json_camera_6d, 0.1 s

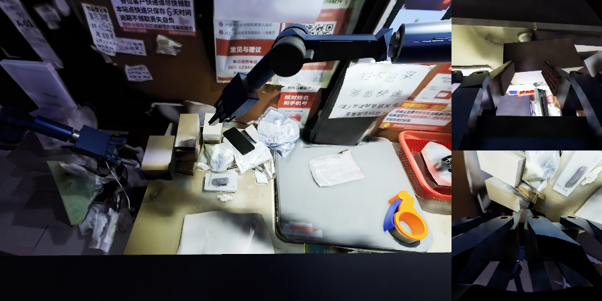R -38 -92 682, -54 40 74, 29 91 -29, 0. L -327 25 770, 71 36 61, -1 -86 51, 43. Base. Head 0 53. Camera 760, 0 -60 -80
{"right": {"position": [-0.038, -0.092, 0.682], "rotation": [0.791, -0.056, 0.610, 0.286, 0.914, -0.287], "gripper": 0.000}, "left": {"position": [-0.327, 0.025, 0.770], "rotation": [-0.703, 0.371, 0.607, -0.008, -0.857, 0.515], "gripper": 0.043}, "base": [0.000, 0.000, 0.000], "head": [-0.001, 0.924]}

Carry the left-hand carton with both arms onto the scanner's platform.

{"right": {"position": [-0.083, -0.049, 0.727], "rotation": [0.769, 0.117, 0.628, 0.164, 0.914, -0.371], "gripper": 0.000}, "left": {"position": [-0.327, 0.025, 0.770], "rotation": [-0.703, 0.370, 0.607, -0.007, -0.857, 0.515], "gripper": 0.044}, "base": [0.000, 0.000, -0.001], "head": [0.000, 0.923]}
